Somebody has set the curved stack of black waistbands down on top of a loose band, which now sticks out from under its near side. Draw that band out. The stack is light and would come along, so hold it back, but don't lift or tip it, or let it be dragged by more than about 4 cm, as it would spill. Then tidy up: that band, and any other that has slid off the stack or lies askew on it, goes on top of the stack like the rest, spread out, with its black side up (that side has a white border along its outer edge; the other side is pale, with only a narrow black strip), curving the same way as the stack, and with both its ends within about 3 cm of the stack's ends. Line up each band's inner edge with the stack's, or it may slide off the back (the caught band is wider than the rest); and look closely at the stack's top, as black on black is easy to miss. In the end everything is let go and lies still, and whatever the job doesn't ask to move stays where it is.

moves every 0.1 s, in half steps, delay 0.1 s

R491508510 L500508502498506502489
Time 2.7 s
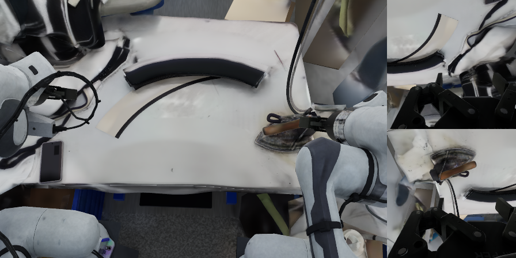C565 R590681341504588547401499510088e561637194 L411681361503588548400498510088e410636211

R481516521 L502516502497510505489
R464530540502498502500 L503530506495520509480
R449540559 L503542508494526511491
R442544566 L504544510494530513491
R437548571503498506500 L504546512494532513490
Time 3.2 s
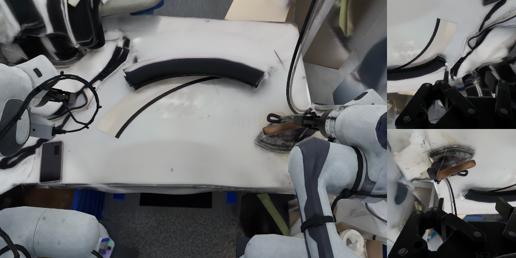C565 R587685345504588547400500509088e562634197 L411685361503589545402495517067e409634212

R435548574503498506500 L506546513496534515489
R433548574503498506500 L506548513496534515491
R448536555 L504534512498526511500
R448536555 L504536512498526511490
R447536559503500506500 L502536512496528513489
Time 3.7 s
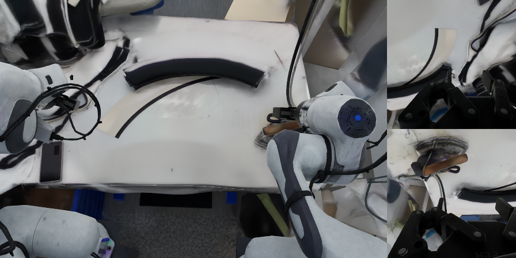C565 R577694356503587548400500506088e566625207 L412693362504591540407489534057e406631216

R438538569503500508500 L504544513496532515491
R450530555501500506500 L504534512498524511500
R447534558501500506500 L504536512496526511491
R446532564501500506500 L504538512496528511490
R437534575503500508500 L504542513496532513491
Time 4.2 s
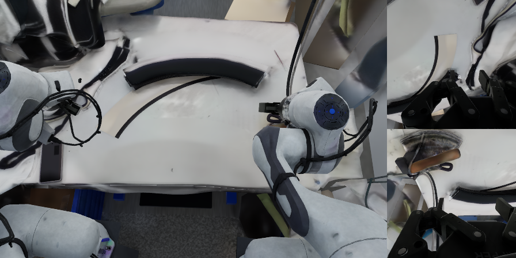C565 R570701364502587550400500505088e566618218 L413700363503593536414484548042e403628221

R447524561501500508500 L504534512498526511500
R446530566501500506500 L504536512498526511500
R443532570501500506500 L504538512496530511500
R436536578503500506500 L504544512496534511500
R448528563503500506500 L504534512497526509500
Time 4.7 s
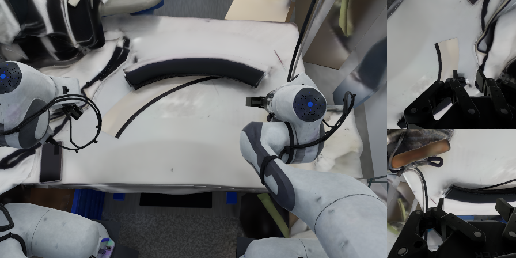C565 R562708373500586551400499503088e566613232 L413707364502595532424481562037e402624226

R448532567501500506500 L504538512497526509500
R447534572503502506500 L504540512495528509500
R440536579503502506500 L504544512495534509500e473480547
R454528564 L504534512497526507500e476486538
R454534564503500504500 L504536512497528507500
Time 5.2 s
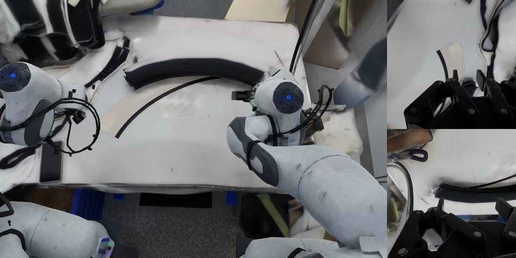C565 R552715382498586552400496502088e564610248 L414714365502596528436480574037e400621233

R452536567504500501500 L506538513495530507500
R445540572506498499500 L504544513495534509500
R455530558 L502532514497526507500
R449532559 L502534514495526509500
R449530557504498501500 L502536514495530509500
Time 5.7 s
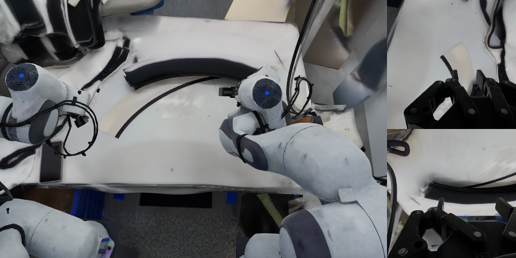C565 R543722390498585553400497500088e563610263 L415722366503597524449481584037e397618240

R456522550507500503500 L502526514497524507500
R452526551507500505500 L501530518497526507500
R463518545505500505500 L499518516499520506500
R472510537 L497510517499514504500
R461518545505498503500 L497516517499518506500
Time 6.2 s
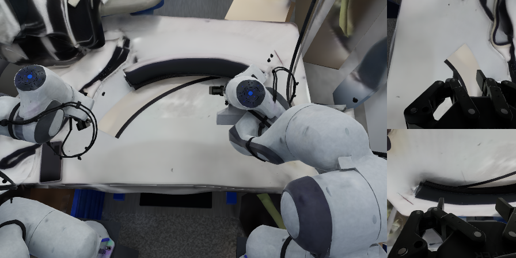C565 R536728396498584555400498499088e565612274 L416728366503598521461482590037e397615247

R445526550506498501500 L499524518497526509500
R435540558506498499500 L499536520495532509500
R448534553 L499530520497526507500
R443538560504498499500 L500532522495526507500
R439540563 L498536523495530509500
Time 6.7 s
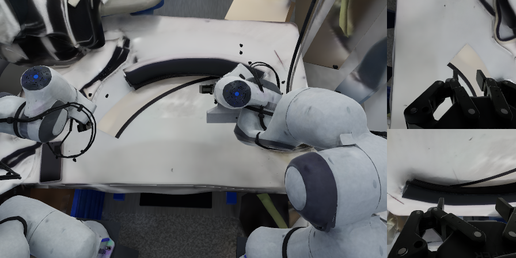C565 R527733401497582556400498497088e568615285 L416733367503598518474484595037e397614253

R434544566508498499500 L500540522495534509500
R446534554506500499500 L497530521497526507500
R444538556508500501500 L497532521495528507500
R443540560508498499500 L499534520495530505500
R436544565510498498500 L502540522495534505500
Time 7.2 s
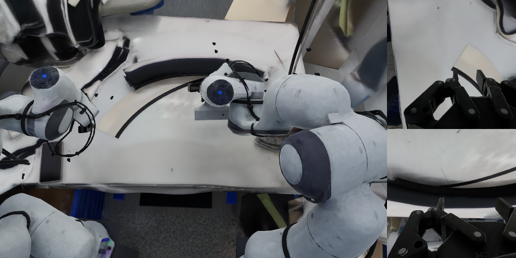C565 R517741408496581558400499495088e568622298 L416740368502599513491487599037e399612262

R448532555508500499500 L501530520496526503500
R449540557508500501500 L503534520494526503500
R449548561510500500500 L504536522494528503500
R448554567512500500500 L506542521492532501500
R447564570512500500500 L504548524492534503500
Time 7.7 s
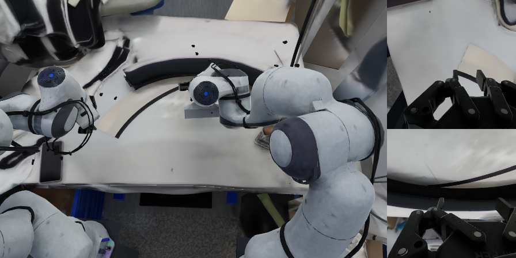C565 R509749415496580560400500494088e566629308 L417747369502600509509491599037e402611272

R449564569511500502500 L502548524492534503500
R454560564511502502500 L502542524495530505500
R463548559511502502500 L500536522495526505500
R470536552511502502500 L499534520497524505500
R475522543510502500500 L501530520496524503500
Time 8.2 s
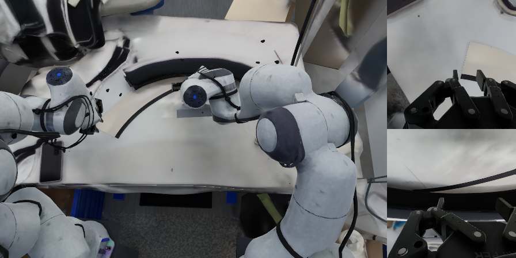C565 R501761423496577563400500494088e563640318 L418755371502600504527496596037e409611283

R480514538508502501500 L499528518496522503500
R483508531508500501500 L499524516498520502500
R485506529508500501500 L499522516498518502500
R488502524508502501500 L499514516500514502500
R491500522506502501500 L498514514498512502500
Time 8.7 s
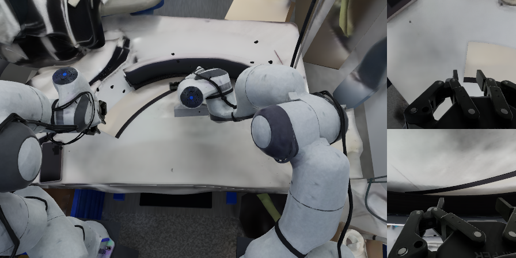C565 R499764426496577564400500493088e562645322 L418760371501600501539499592037e416612290

R491498520506502501500 L501514516498512502500
R493496517506502501500 L502514514498514500500
R492494515506502501500 L502510514500510500500
R492494515506500501500 L504506512500506500500
R494496513 L504502512
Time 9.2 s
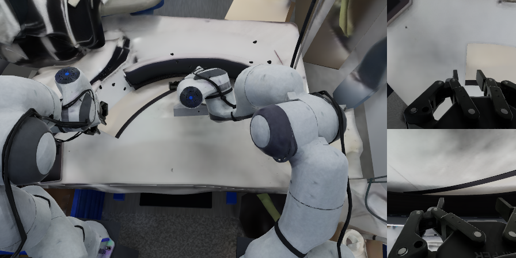C565 R499765427496576565400500494088e561646322 L417763372500600499544501590037e420613294

R495498509 L506500509
R499500506 L506498509
L506498509
L505498507
L503500506
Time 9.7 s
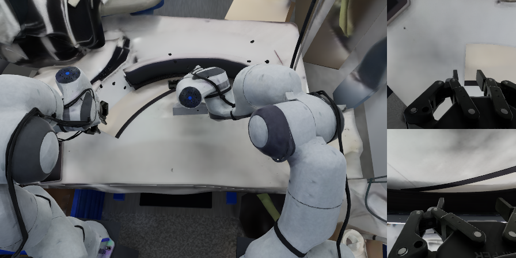C565 R498764429496575567400500494088e561646323 L418763373500600499545500589037e421613294

hold
hold
hold
hold
hold
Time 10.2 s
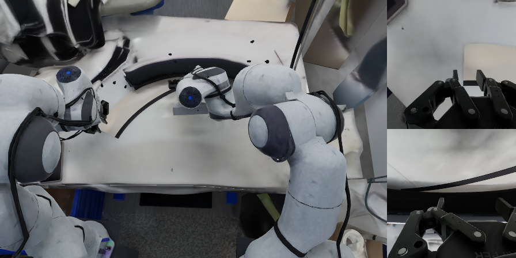C565 R498764429496575567400500494088e561647323 L418763374500600500545500589037e422613295

hold
R500504502 L502516502
R501508508 L507532503
R503518520 L505548505
R505526530 L501556506
R503526530 L493546507499500506500
R499526531 L489536506
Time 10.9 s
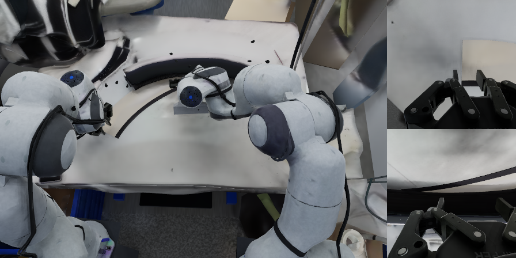C565 R499766431496574567400500495088e561648324 L421768374502600500545499589037e428615299

R497524529 L489526506
R494518527 L491518506
R494514523 L490512504
R493510521 L492508503
R493508521 L492508501
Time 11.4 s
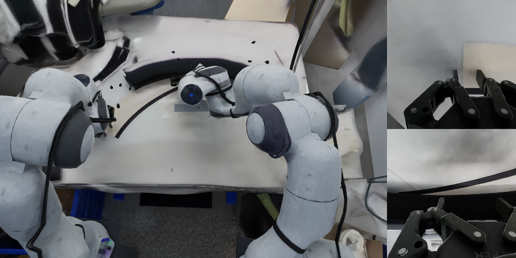C565 R500769435497574567400499496088e561653326 L420774374499600500545500589037e433619305

R493506517 L494508501
R492504515 L494508501
R492504513 L494508501
R493504509 L492504501
R493504505 L492502501
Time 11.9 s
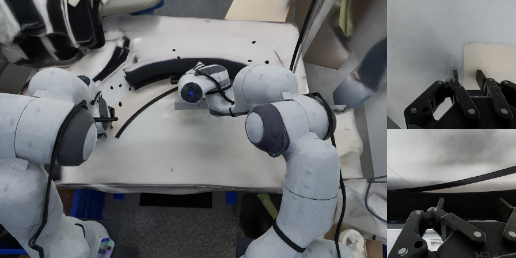C565 R500769438497573568400499496088e561654327 L420775374499600500545500589037e433619306

R492506503 L492500503500500498487
R494504503 L494500503500500498487
R494504503 L494500501500500498479
R494504501 L496500501500500498491
R496502501 L498500498500500500487
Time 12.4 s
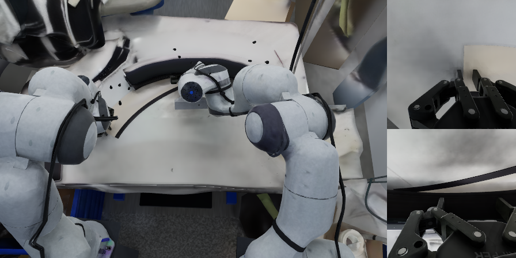C565 R499770438496574567400499495088e561655328 L420775375500600500545500589019e433620307

L499502496498500500495
L501502496500500500491
L501502496498500500495
L501502496500500500489
L501502496500500500491
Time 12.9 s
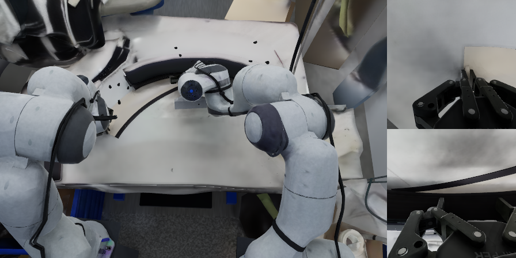C565 R499770438495575566400500494088e561656328 L419776375500600500545500589008e433620307

L501502496500500500491
L501502496500500500491
hold
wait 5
R500500502 L503498493
L504496489
